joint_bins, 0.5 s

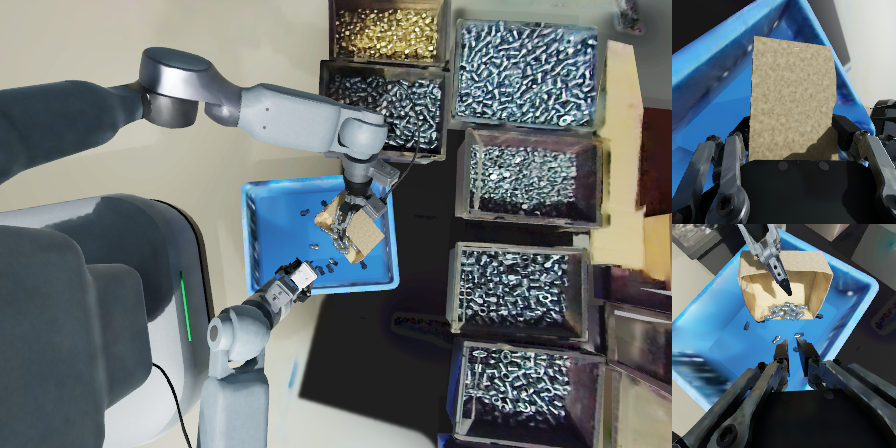R joints -32 58 -55 109 78 -29 54, 340 37 170, 44 29 -85, 55 -84 0, 14. L joints 28 -63 16 -52 -9 38 70, 451 106 119, -16 -61 -77, -72 -46 52, 79. Camera 400 56 1058, 2 8 -100, 98 -18 0

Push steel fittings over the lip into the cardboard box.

154 82 112 144 132 128 89 36 130 160 157 106 30 145 79 191
